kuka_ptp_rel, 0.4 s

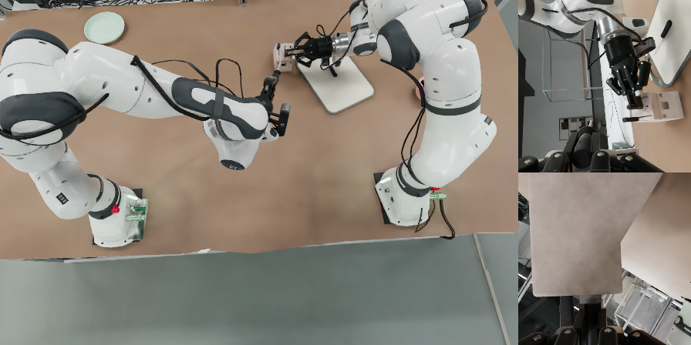R joints 36 38 -25 -117 109 93 -3, 537 -151 139, 3 99 -17, -84 -7 -55, 15. L joints -57 14 -22 -128 117 116 -53, 314 -73 277, 90 -42 -16, -15 6 -99, 16. Camera -286 18 1078, 33 -2 -94, -7 -100 0

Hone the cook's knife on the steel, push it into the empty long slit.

R: PTP_REL {A1 -0.34, A2 0.70, A3 0.24, A4 0.54, A5 0.11, A6 -0.26, A7 0.07}
R: GRIP(0.4)
L: GRIP(0.0)
